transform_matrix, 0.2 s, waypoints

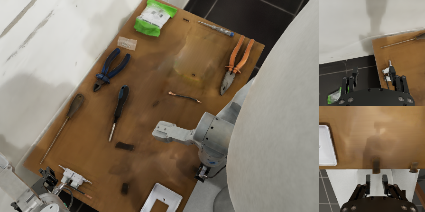R 132 -21 42, -2 1 -100, -4 -100 -1, 23. L 442 211 177, 65 -14 -75, -22 -98 0, 59. Camera 147 201 862, 19 -37 -91, -89 -46 0
right matrix: 0.999 -0.037 -0.017 0.132 -0.037 -0.999 0.012 -0.021 -0.017 -0.011 -1.000 0.042; gripper: 0.023
left matrix: 0.729 -0.216 0.650 0.442 -0.161 -0.976 -0.144 0.211 0.665 0.000 -0.747 0.177; gripper: 0.059

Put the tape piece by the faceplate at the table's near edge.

right matrix: 0.999 -0.033 -0.005 0.150 -0.033 -0.999 -0.001 -0.054 -0.004 0.001 -1.000 0.076
left matrix: 0.855 -0.286 0.432 0.427 -0.258 -0.958 -0.123 0.193 0.449 -0.007 -0.894 0.165; gripper: 0.030
